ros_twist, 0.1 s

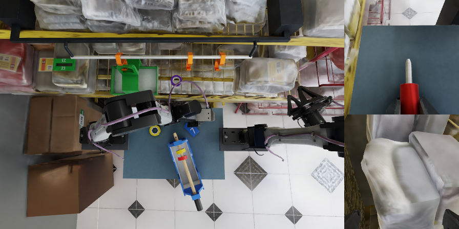R 167 -470 121, 92 32 -24, -23 -8 -97, 67. L 92 -148 -46, -2 -75 -66, -100 0 3, 13. Camera 0 -4 775, 13 2 -99, 1 -100 -2

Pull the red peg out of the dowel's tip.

right_twist: {linear: {x: 0.000, y: 0.000, z: 0.000}, angular: {x: 0.00, y: 0.00, z: 0.00}}
right_gripper: {position: 0.068}
left_twist: {linear: {x: -0.003, y: -0.001, z: 0.005}, angular: {x: 0.00, y: 0.00, z: 0.00}}
left_gripper: {position: 0.000}
